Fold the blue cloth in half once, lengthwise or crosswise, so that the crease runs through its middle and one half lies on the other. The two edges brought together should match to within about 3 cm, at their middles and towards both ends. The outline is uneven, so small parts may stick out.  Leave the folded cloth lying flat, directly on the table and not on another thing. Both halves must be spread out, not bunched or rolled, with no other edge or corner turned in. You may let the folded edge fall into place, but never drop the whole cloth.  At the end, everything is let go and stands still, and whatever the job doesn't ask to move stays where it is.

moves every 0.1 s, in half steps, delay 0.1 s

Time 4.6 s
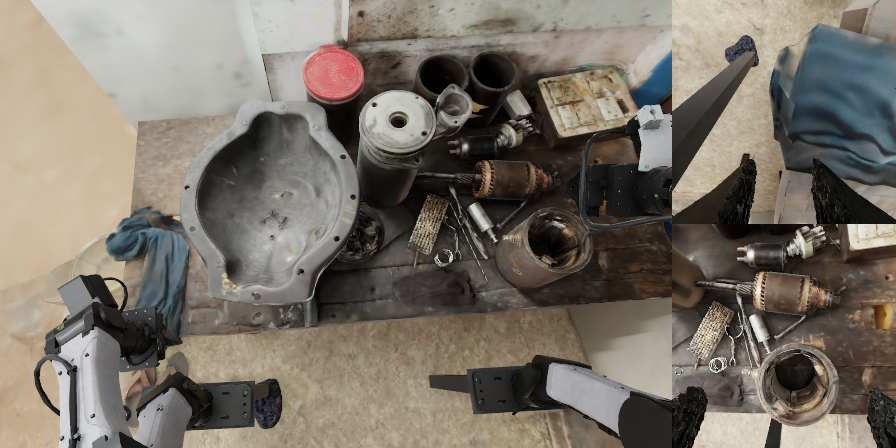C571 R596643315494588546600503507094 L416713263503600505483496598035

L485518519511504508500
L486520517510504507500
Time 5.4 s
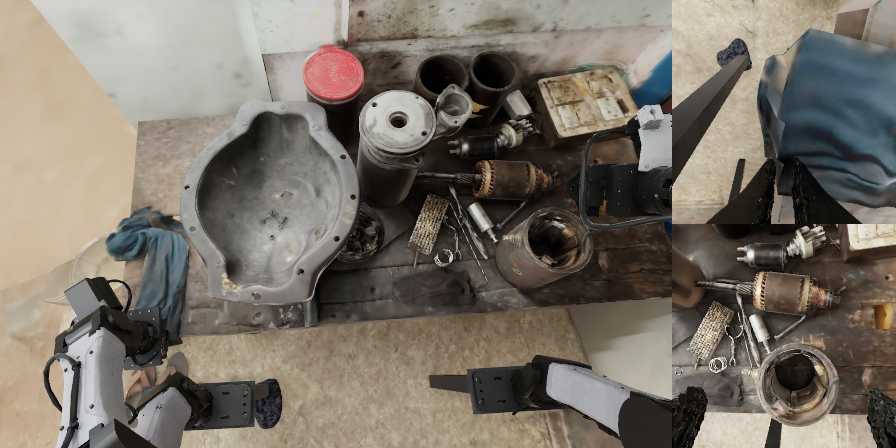C571 R596643315494588546600503507094 L415717264501600507484493598011

L490504510506502506492
L490502510506502506492
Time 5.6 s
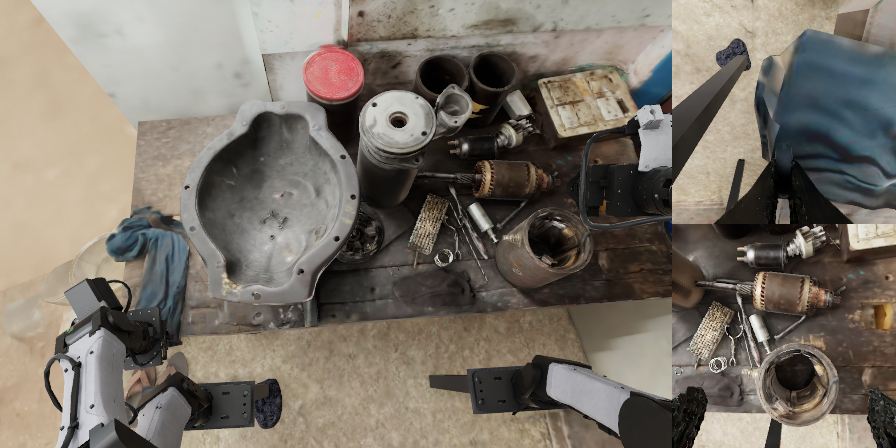C571 R596643315494588546600503507094 L415718264501600508484493598009

L490502510506502506492
L490502510506502506492
L493502508504502505492
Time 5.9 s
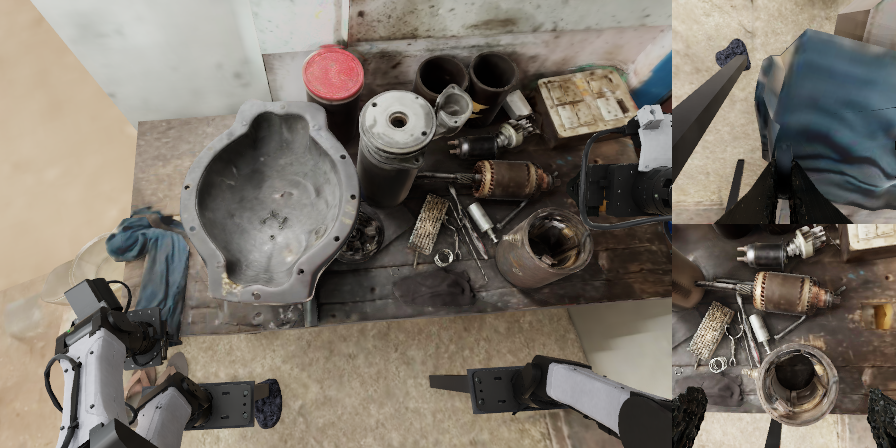C571 R596643315494588546600503507094 L415718264501600508484492598009

L493502508504502505492
L493500508504502505492
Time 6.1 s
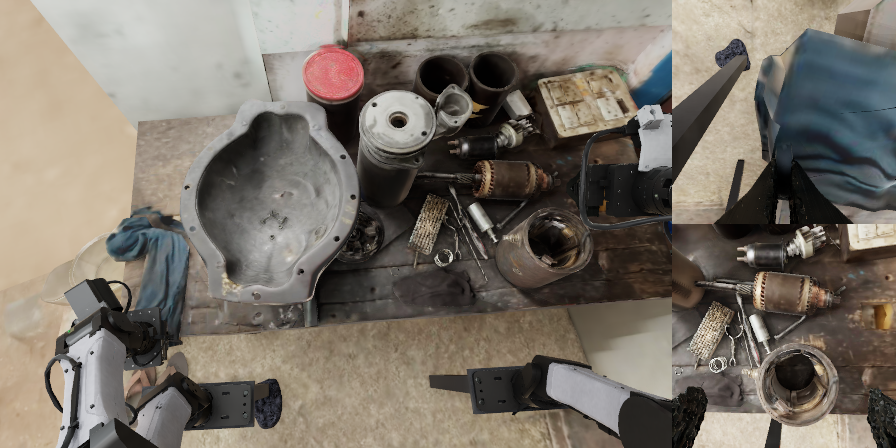C571 R596643315494588546600503507094 L415718264501600508484492598009

L493500508503502504492
L493500508
L493500508
L493500508
L493500508
L493500508
L493500508
L493500508
L493500508
L499462511503498495492
L502422513502496483492
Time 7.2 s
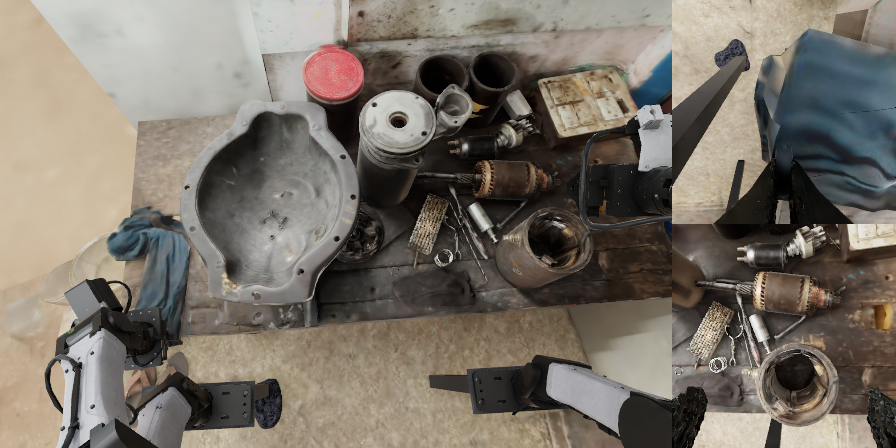C571 R596643315494588546600503507094 L415718264501600508485492598009

L499388531503490477492
L503372540501486469492
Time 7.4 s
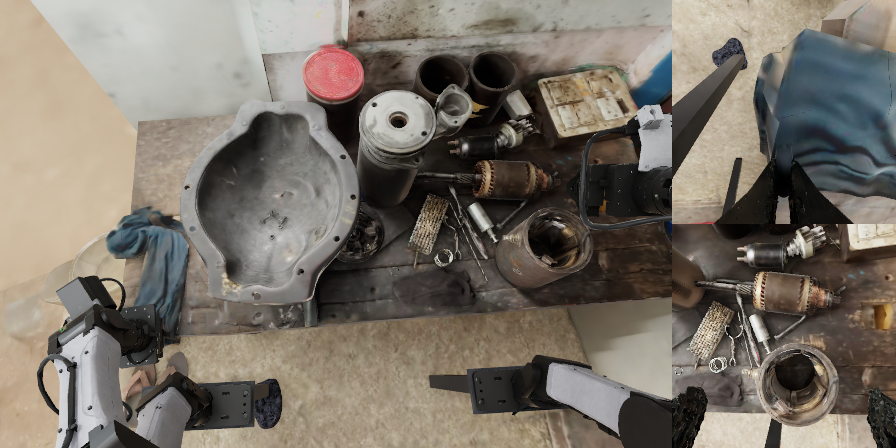C571 R596643315494588546600503507094 L412710268502599512482488598009

L512386545494480465492
L518402546488472464492
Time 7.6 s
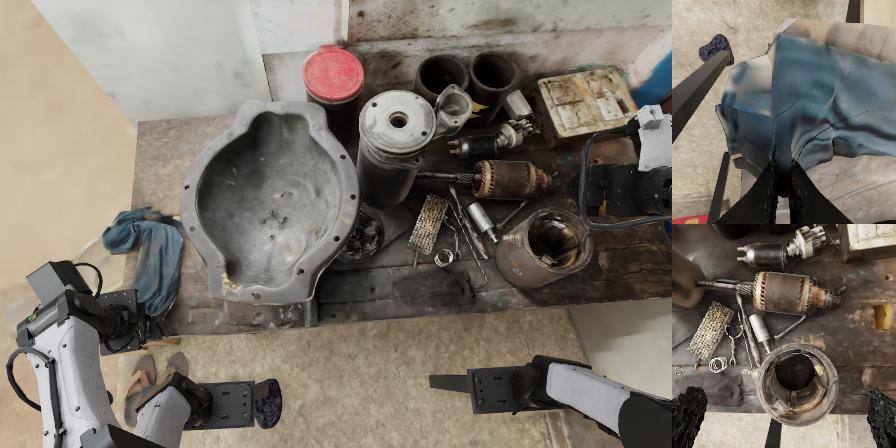C571 R596643315494588546600503507094 L410702273505599515481486597009

L519420549487470470492
L517432552487470474492
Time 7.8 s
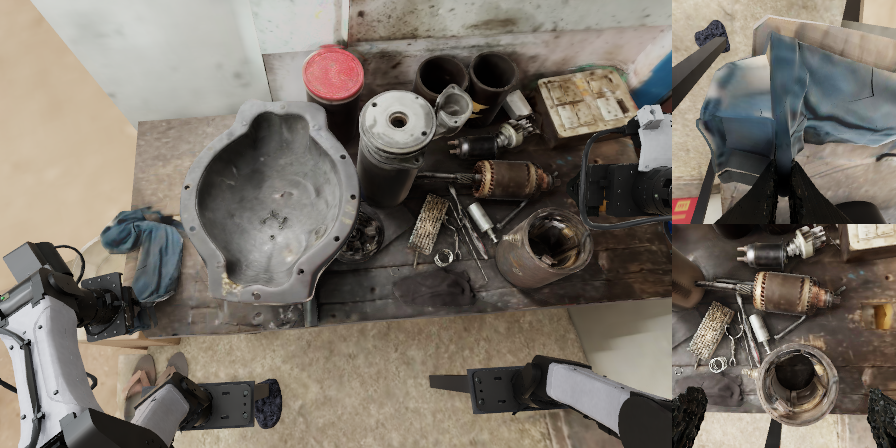C571 R596643315494588546600503507094 L408696278509598515475488596009

L518448546486472479492
L513458552486472483492
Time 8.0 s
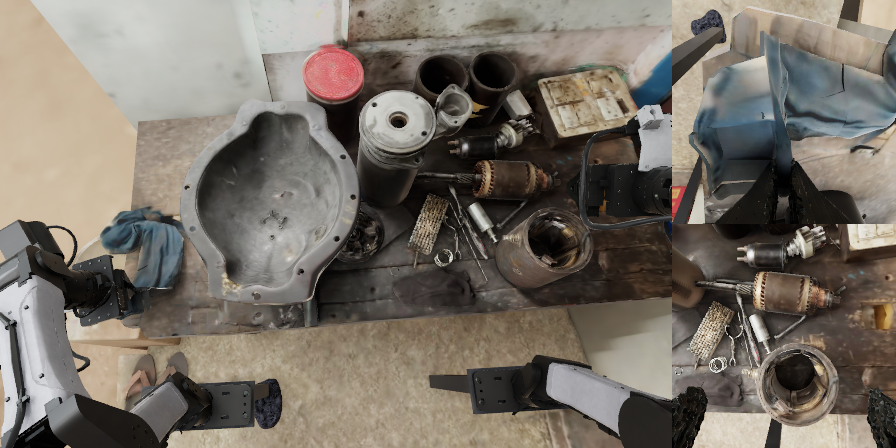C571 R596643315494588546600503507094 L407691284511598515469489595009

L509466559484474487492
L505470557485476490492
